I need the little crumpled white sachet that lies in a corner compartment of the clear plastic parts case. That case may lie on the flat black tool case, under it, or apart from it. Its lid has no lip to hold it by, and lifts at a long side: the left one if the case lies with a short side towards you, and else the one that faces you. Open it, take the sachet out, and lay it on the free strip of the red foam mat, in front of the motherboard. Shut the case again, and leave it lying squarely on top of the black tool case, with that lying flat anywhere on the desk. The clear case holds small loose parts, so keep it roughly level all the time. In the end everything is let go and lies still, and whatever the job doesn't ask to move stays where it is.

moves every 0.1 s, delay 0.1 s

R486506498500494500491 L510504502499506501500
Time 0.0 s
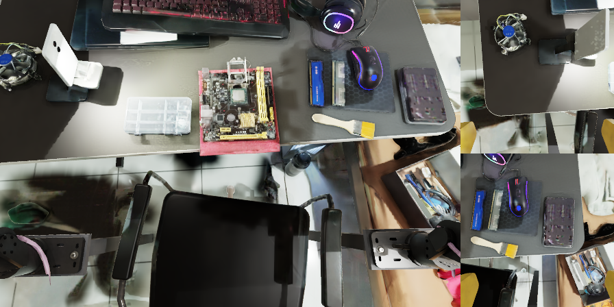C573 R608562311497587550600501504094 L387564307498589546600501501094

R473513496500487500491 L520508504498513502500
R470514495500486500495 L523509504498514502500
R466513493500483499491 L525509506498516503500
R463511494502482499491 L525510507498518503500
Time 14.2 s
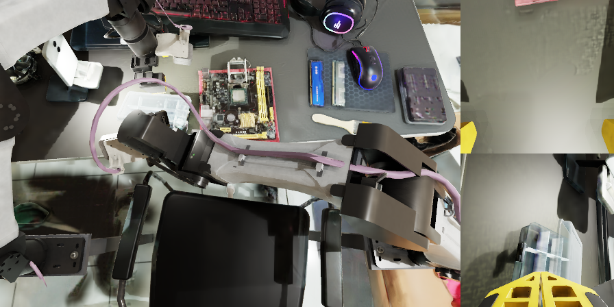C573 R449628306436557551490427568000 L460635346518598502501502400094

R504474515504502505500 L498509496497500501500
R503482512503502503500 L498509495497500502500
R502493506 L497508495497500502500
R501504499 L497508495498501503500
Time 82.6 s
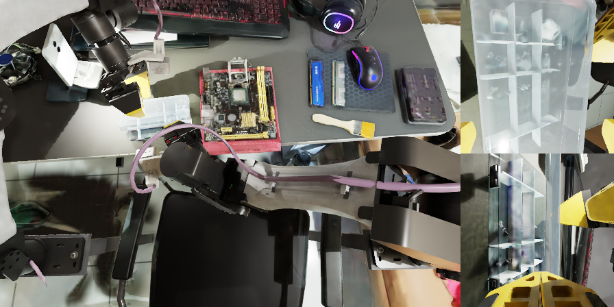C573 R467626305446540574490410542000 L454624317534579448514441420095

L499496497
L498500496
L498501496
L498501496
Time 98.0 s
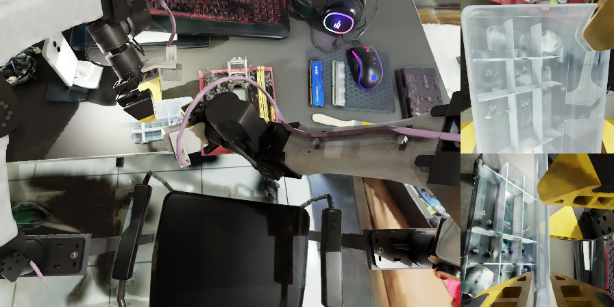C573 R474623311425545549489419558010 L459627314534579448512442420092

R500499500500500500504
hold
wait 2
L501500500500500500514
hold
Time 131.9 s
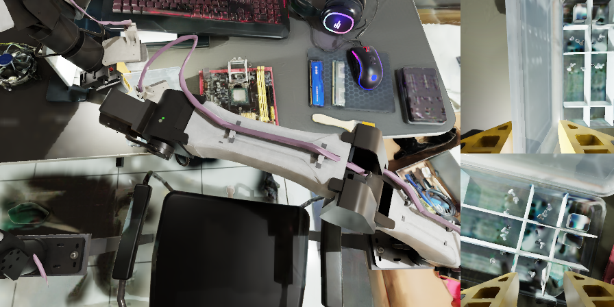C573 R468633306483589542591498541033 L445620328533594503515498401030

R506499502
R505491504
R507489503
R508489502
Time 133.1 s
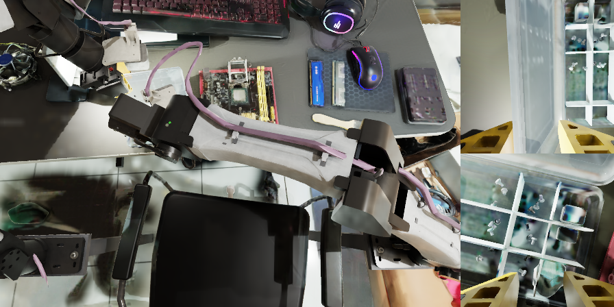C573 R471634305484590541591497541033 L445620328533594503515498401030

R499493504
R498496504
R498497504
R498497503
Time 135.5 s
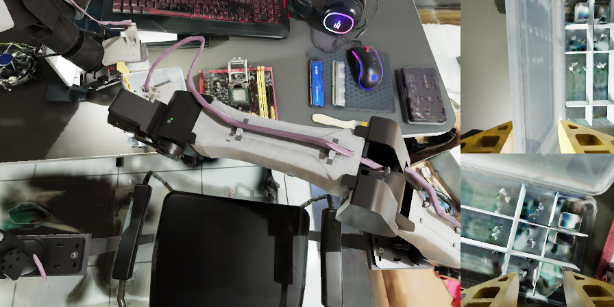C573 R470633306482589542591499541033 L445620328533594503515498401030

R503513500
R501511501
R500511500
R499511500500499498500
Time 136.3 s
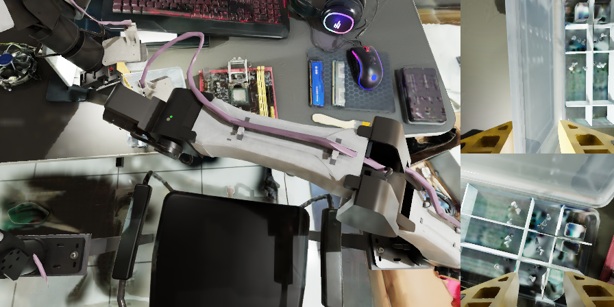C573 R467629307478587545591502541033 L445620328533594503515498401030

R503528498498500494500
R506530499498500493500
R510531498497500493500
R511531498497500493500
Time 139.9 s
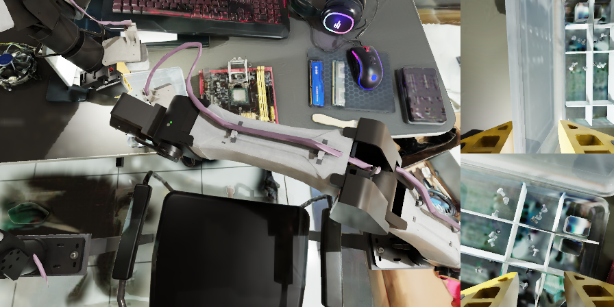C573 R469636307482588543591498541033 L445620328533594503515498401030

R499501498
R501501499
R502501499
R503501498
R502501497
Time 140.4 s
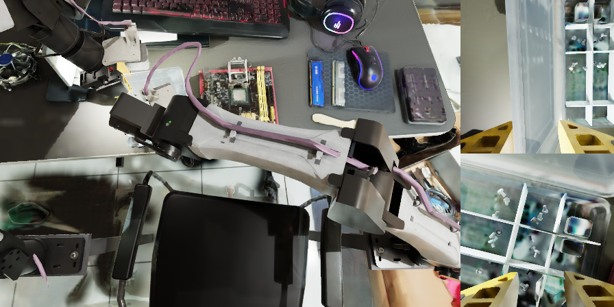C573 R469636307482588543591498541033 L445620328533594503515498401030

R502501497
R502501496
R502501496
R502501496
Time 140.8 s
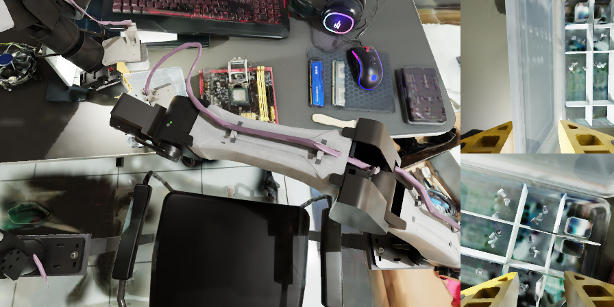C573 R469636307482588544591498541033 L445620328533594503515498401030

R502501496
R502501497
R502501497
R502501498
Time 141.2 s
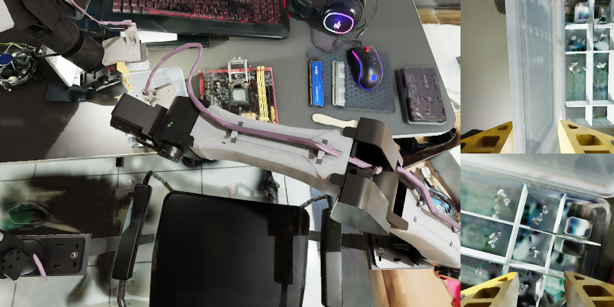C573 R469636307481588544591499541033 L445620328533594503515498401030

R502501498
R502500499
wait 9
R501497499
R501494499
R501491499
R501488499
R503488499500499500489
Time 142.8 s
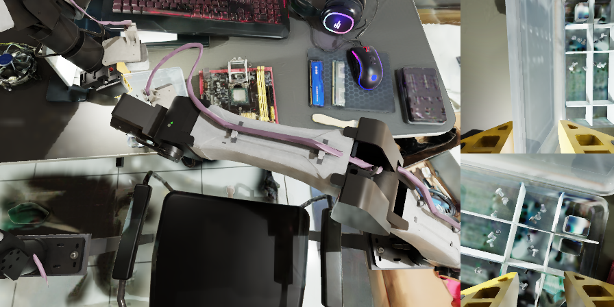C573 R470636307482588543591498540033 L445620328533594503515498401030

R504488499501499501489
R505488498501499501481
R503488499502499502487
R501488500502499503483
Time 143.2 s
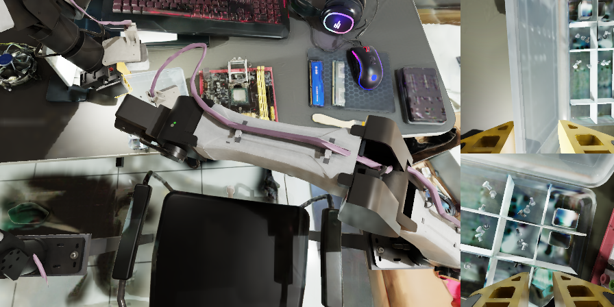C573 R473636305485590542591497540010 L445620328533594503515498401030

R500489501503499504490
R497492502503499504500
R494495504503499504500
R492497505503499504500
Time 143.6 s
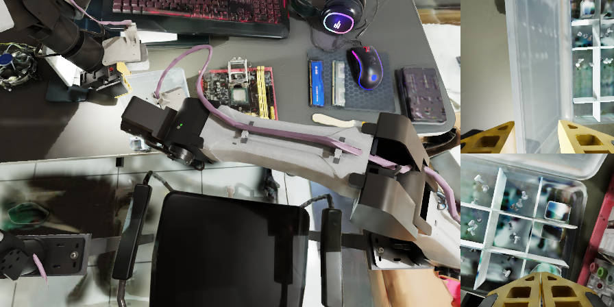C573 R475636304485590542591497540000 L445620328533594503515498401030

R492499505503499503500
R490499505503499503500
R488500506502499503500
R486500507502499503500
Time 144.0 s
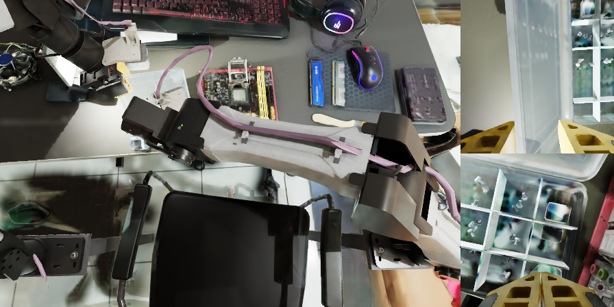C573 R475636304484589542592497540000 L445620328533594503515498401030

R483499508503499503500
R480499509503499503500
R479500509503499504500
R479500510503499504500
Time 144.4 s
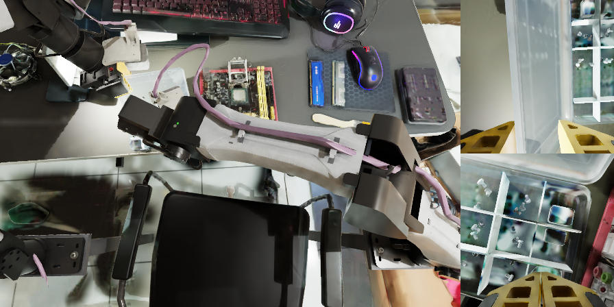C573 R473636305485590541591496540000 L445620328533594503515498401030

R480500509503499504500
R480500510503499504500
R480500510503499503500
R483500509503499503500
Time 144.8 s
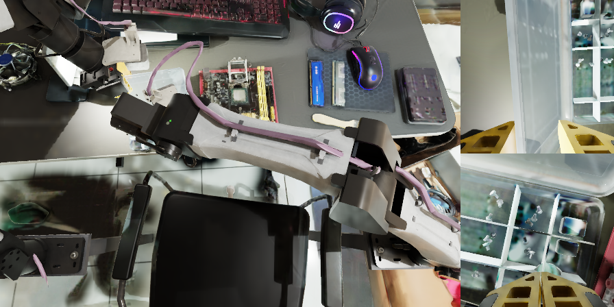C573 R470636306485590541591497540000 L445620328533594503515498401030

R486500507503499503500
R490496505503499503500
R490491506503499503500
R489486506503499504500
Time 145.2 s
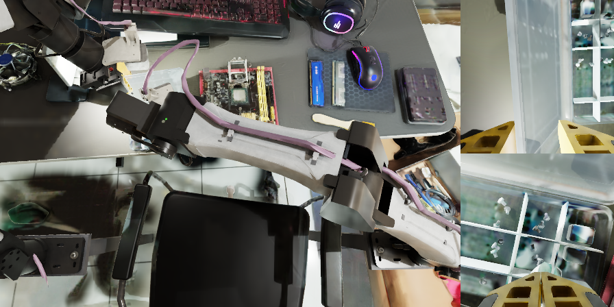C573 R469636306485590541591497540000 L445620328533594503515498401030

R489482507503499504500
R488484507504499504500
R487486508505499505500
R488491508505499505500
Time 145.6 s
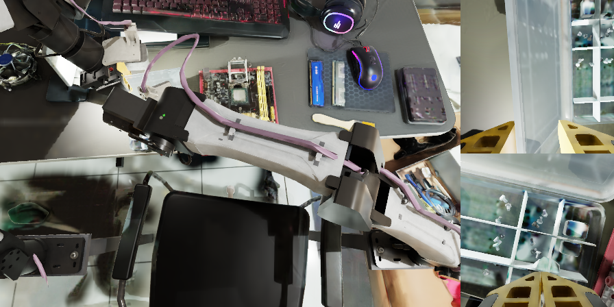C573 R470633306486591540591496541000 L445620328533594503515498401030

R488493508505499505500
R488493509505499505500
R488492509505499505500
R488492509505499505500
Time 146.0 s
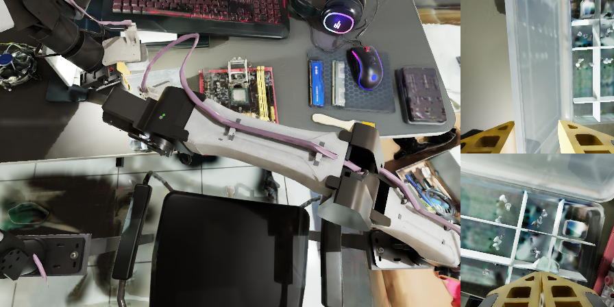C573 R469633306486591540591497541000 L445620328533594503515498401030

R490492507504499504500
R492494506504500503500
R496496504
R499499503
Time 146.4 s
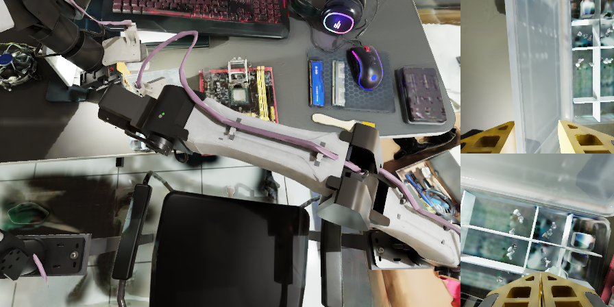C573 R467631308481588543591499541000 L445620328533594503515498401030

R501502501
R501502500
R502501499
hold
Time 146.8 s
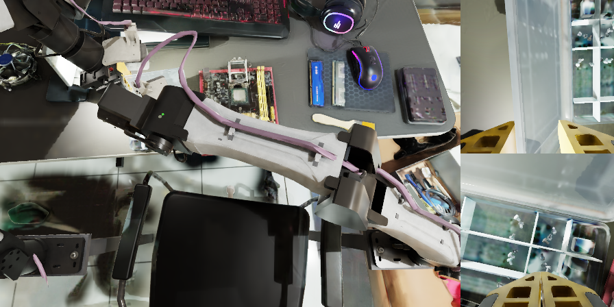C573 R466632308482588544591499541000 L445620328533594503515498401030

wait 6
R504501498499499499514
R506502497498498499513
R507501496498498499523
R503490497498497503513
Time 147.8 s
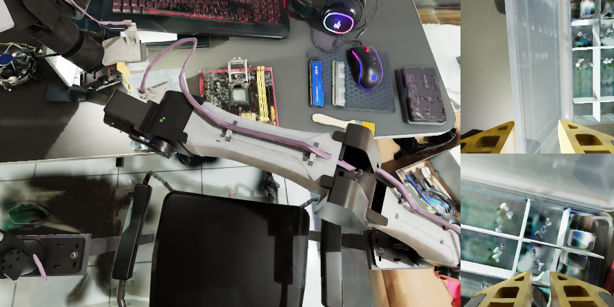C573 R469636307485589542591495541018 L445620328533594503515498401030

R503488495498497503520
R502488495497496503514
R499488496498497504508
R498488497498498504500
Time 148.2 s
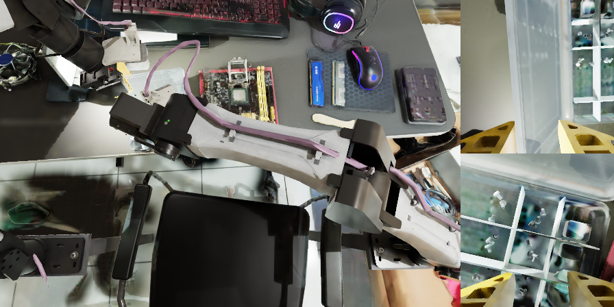C573 R471636306485590542590495543038 L445620328533594503515498401030

R498488497498498503500
R498488498498499503500
R498488498498499503500
R498488498498499503500
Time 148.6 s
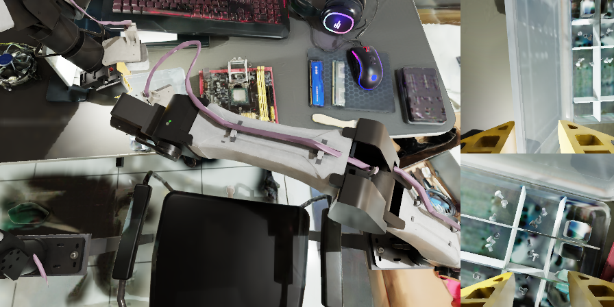C573 R471636306485590541590495544038 L445620328533594503515498401030

R498489498498499503500
R498490499
R499491500
R499495501
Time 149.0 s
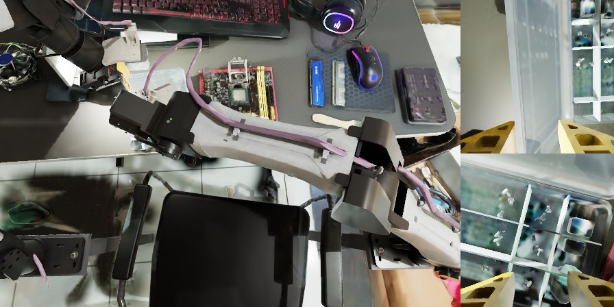C573 R470634305482590539589499545038 L445620328533594503515498401030

R500499501
hold
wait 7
R499497502500492499500
R497493502500483499500
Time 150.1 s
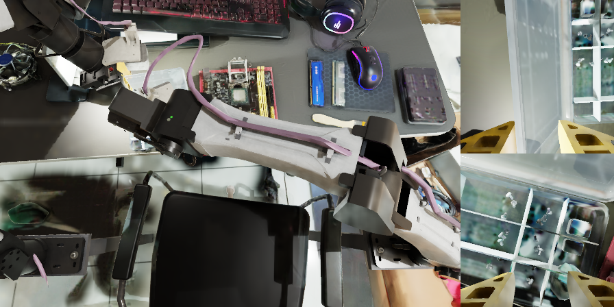C573 R470633305482590539589498546038 L445620328533594503515498401030

R497492502500476499500
R496489502499473500500
R493487501499471502500
R491488500500469503500
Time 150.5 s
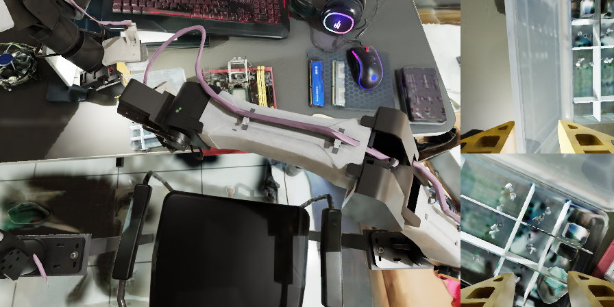C573 R472633306477592533577496564038 L445620328533594503515498401030

R494492499500468502500
R494493498499468502500
R492493497499468502500
R492493497499468502500
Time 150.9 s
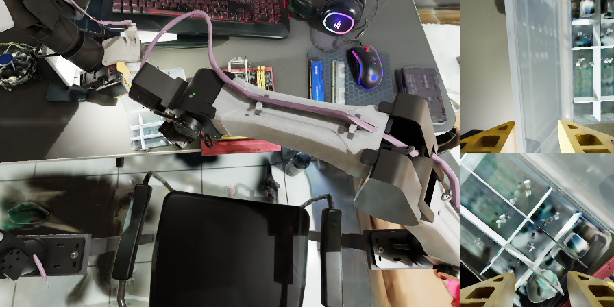C573 R473633308471593524556497583038 L445620328533594503515498401030

R493493496499467502500
R494493496499467503500
R494493496498467502500
R495494495498467502500
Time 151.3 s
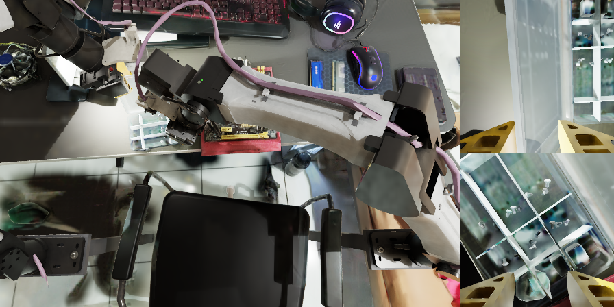C573 R474633308466593514531497595038 L445620328533594503515498401030

R494497495498467502505
R497509492496467500505
R500518491495467497500
R502523490494467496500
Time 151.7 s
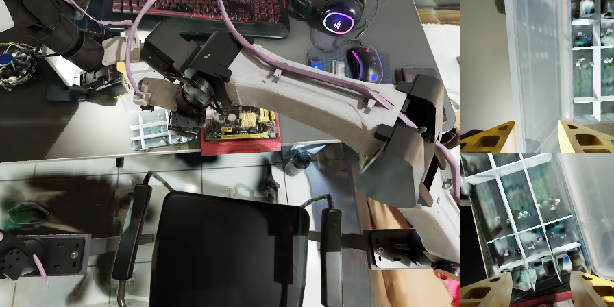C573 R472628311460592505503496600043 L445620328533594503515498401030

R503521488494476496500
R504518486494484497500
R503515486494491497500
R500514488495494499500
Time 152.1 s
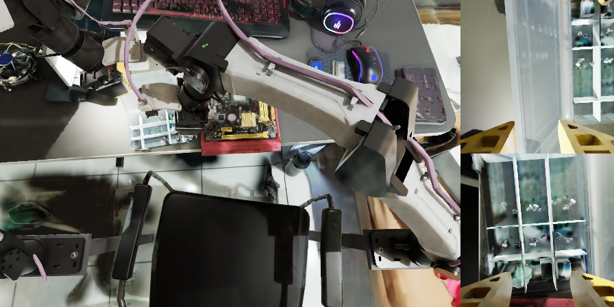C573 R473630310463593497485497599043 L445620328533594503515498401030

R498513490495496499500
R498513490495497499500
R498513492495498499500
R499510494497499499500
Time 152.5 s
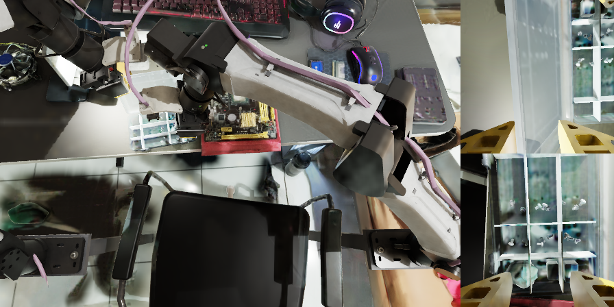C573 R473632309464593493482500598043 L445620328533594503515498401030

R499504497
R498498499
R499497501
R499497501
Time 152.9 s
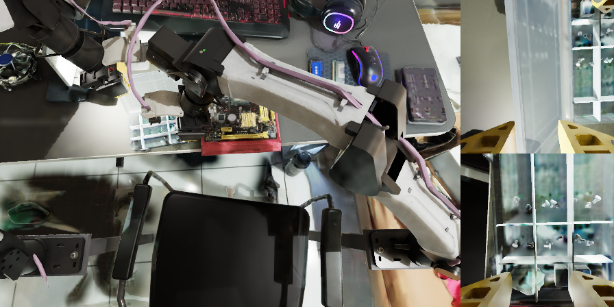C573 R473634308464593492482502598043 L445620328533594503515498401030

R499497501
R499497501
R499497501
R499497501
R499497502
R499498501
R500498501
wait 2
R501501499
R503503498
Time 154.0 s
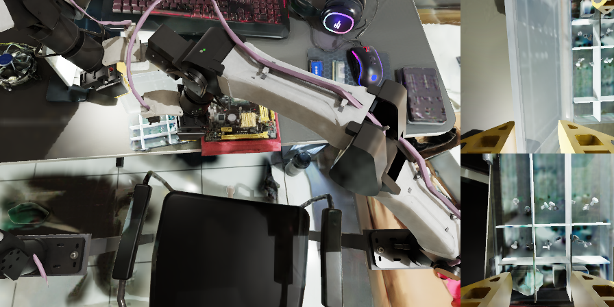C573 R473633308464593492482501598043 L445620328533594503515498401030

R504504497
R504500496
R502495497
R502495497
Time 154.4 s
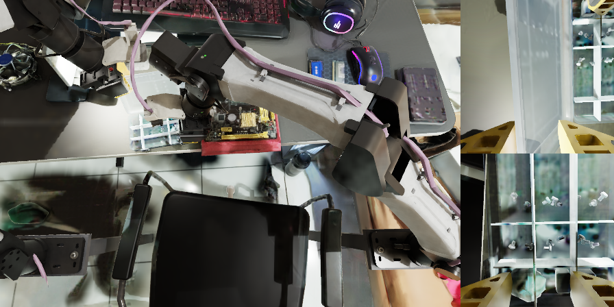C573 R474636308464593492482501598043 L445620328533594503515498401030

R502495498
R502495497
R502495497
R502495497
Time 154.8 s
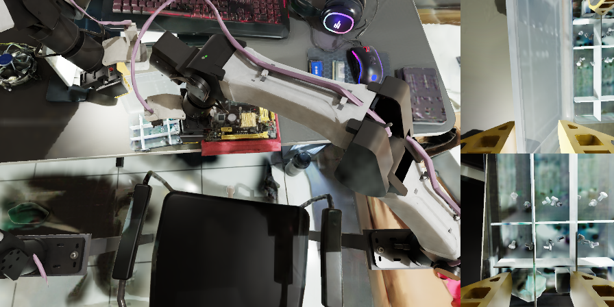C573 R474636308463593492482501598043 L445620328533594503515498401030

R502495497
R502495498
R501496499
R500496499
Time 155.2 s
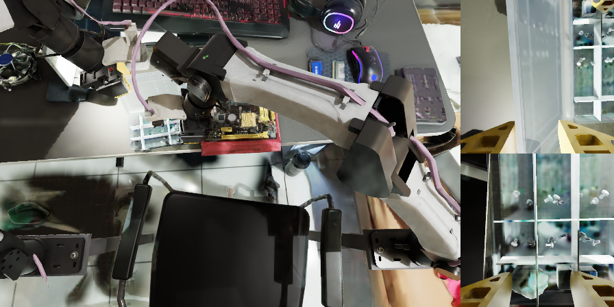C573 R474636307464593492482501598043 L445620328533594503515498401030

R500498499
hold
hold
hold
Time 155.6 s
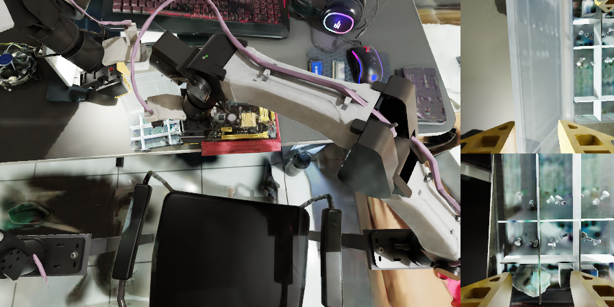C573 R474635307464593492482501598043 L445620328533594503515498401030

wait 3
R500502501
R501503502
R500504504
R500504507
R499505508
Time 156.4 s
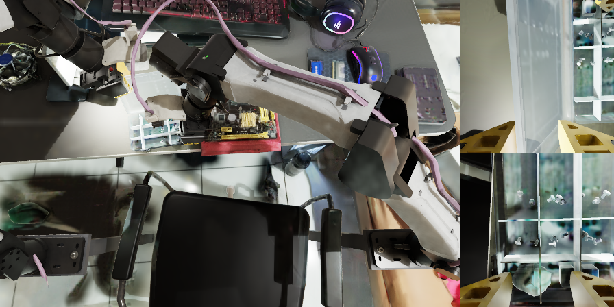C573 R475635307464593492482502598043 L445620328533594503515498401030

R499506509
R498509507
R499512506
R500513506
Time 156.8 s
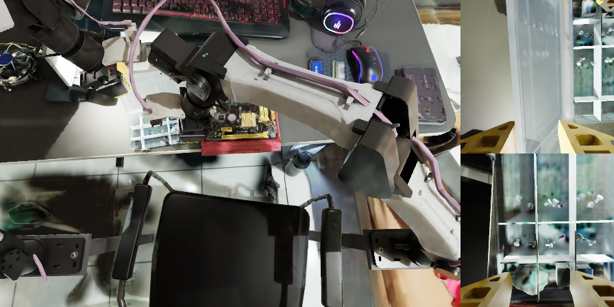C573 R474634307463593493482501598043 L445620328533594503515498401030

R500514505
R500514505
R500514505
R500513505
R501513504
R501509502
